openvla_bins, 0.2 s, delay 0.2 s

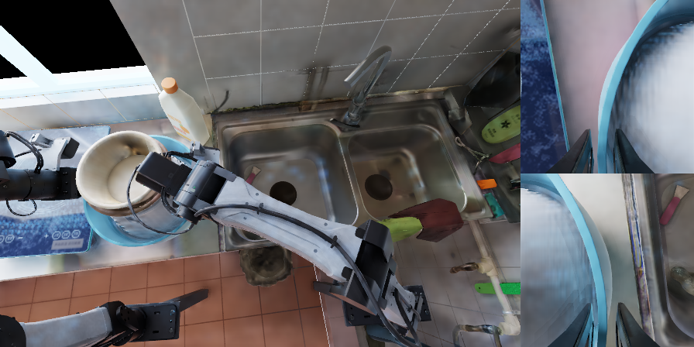R -142 43 582, -23 3 97, 97 10 22, 19. L -411 24 588, 22 3 98, 98 -4 -21, 19. Camera 859, 0 -36 -93

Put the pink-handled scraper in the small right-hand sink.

133 126 113 128 128 129 59 125 128 114 127 129 128 61
